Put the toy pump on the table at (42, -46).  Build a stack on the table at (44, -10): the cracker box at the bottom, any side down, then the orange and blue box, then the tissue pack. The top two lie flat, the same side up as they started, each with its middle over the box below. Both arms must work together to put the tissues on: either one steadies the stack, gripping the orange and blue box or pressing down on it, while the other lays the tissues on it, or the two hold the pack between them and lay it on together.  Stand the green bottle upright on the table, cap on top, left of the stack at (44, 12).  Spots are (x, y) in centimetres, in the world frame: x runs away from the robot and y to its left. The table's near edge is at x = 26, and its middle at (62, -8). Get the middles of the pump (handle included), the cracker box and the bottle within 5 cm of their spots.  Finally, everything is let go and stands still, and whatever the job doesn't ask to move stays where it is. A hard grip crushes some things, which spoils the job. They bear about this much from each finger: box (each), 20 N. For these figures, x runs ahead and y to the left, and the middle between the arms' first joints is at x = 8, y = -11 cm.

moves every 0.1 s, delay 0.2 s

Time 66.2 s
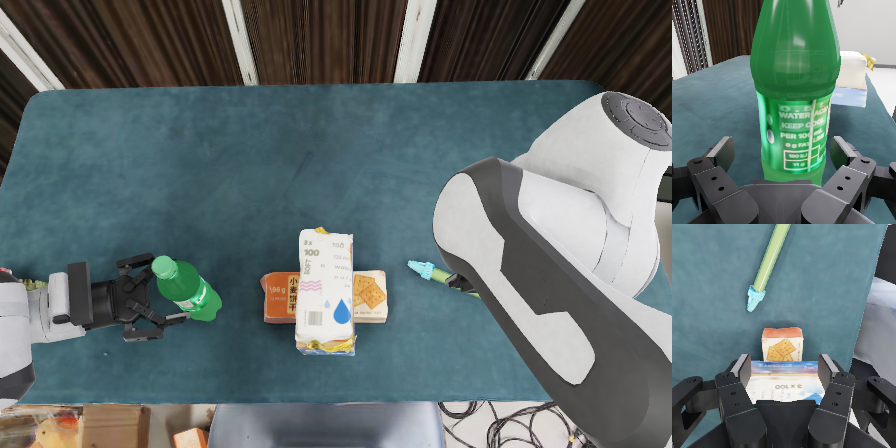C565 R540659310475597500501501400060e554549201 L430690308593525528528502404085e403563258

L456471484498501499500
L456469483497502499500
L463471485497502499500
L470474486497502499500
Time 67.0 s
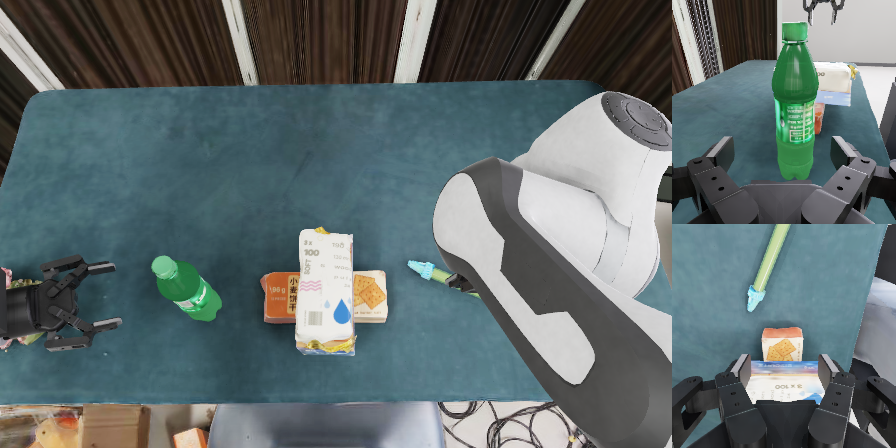C565 R540659310475597500501501400060e554549201 L411679304592526529530503405085e401559250

L499495491496503498500
L499495491496503498500
L498496493497502499500
L497497496
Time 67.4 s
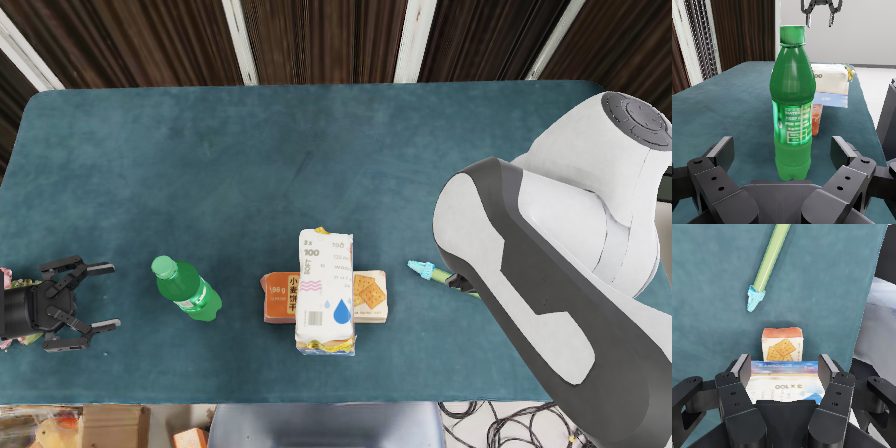C565 R540659310475597500501501400060e554549201 L411678302593525527527501404085e401559250

L497498497
L498498499
L500499499
hold
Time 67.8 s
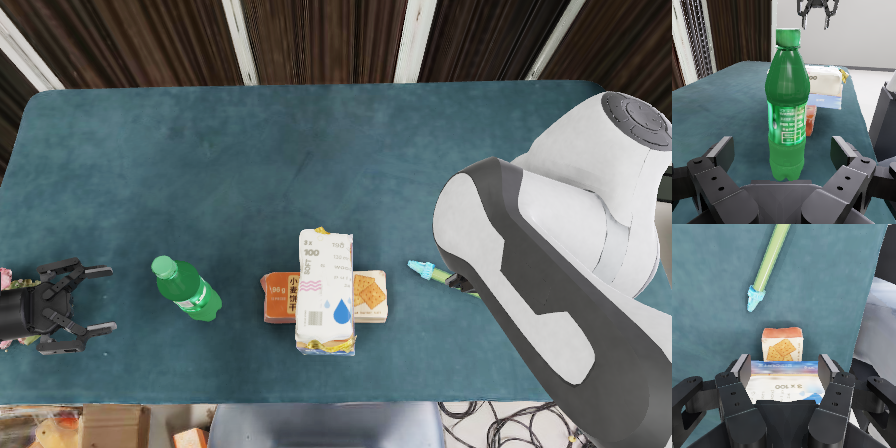C565 R540659310475597500501501400060e554549201 L410678302593525526527500404085e401559250

hold
hold
hold
hold
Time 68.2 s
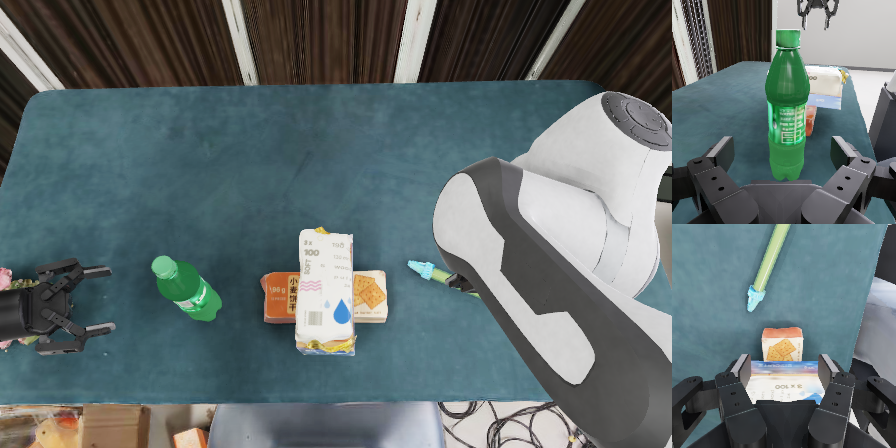C565 R540659310475597500501501400060e554549201 L410678302593525526527500404085e401559250

hold
hold
hold
hold
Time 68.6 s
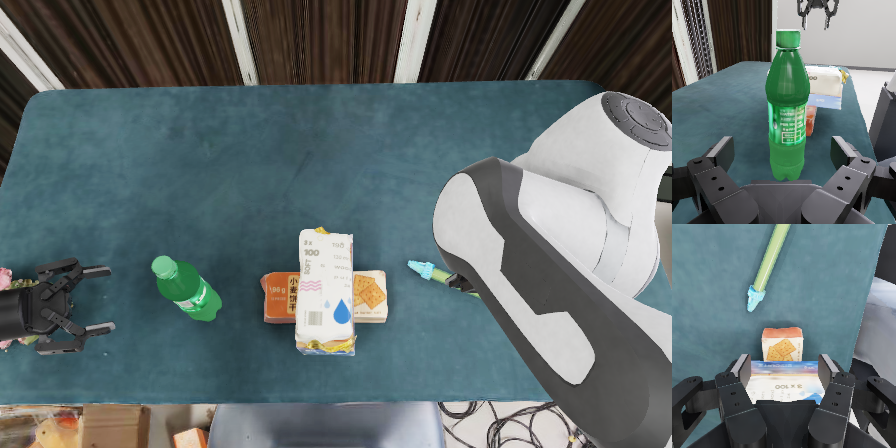C565 R540659310475597500501501400060e554549201 L410678302593525526527500404085e401559250

hold
hold
hold
hold
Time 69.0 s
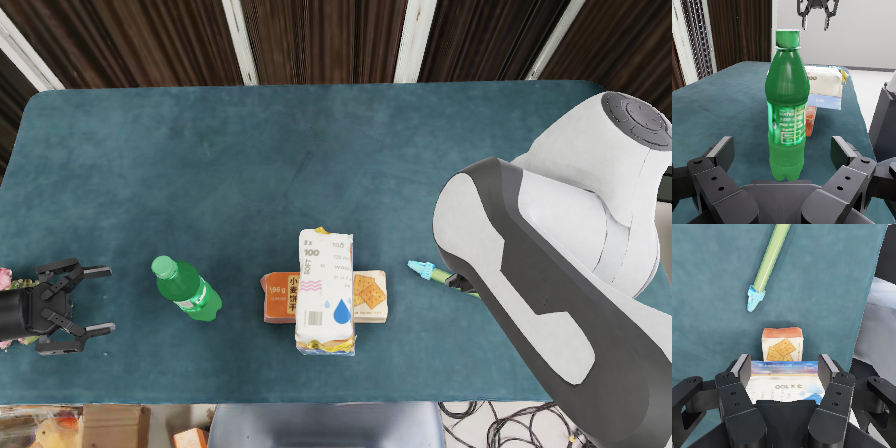C565 R540659310475597500501501400060e554549201 L411678301593525526527500404085e401559250

done
